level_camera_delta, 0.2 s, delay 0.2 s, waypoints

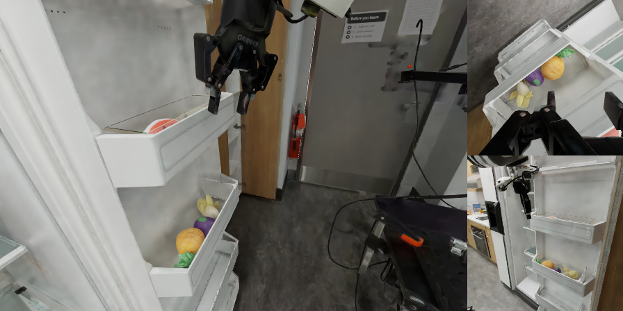R -11 79 329, -24 97 -1, -79 -21 -57, 55. Camera 521, -1 45 89, 100 3 0

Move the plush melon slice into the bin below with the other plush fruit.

R412485569504550516499
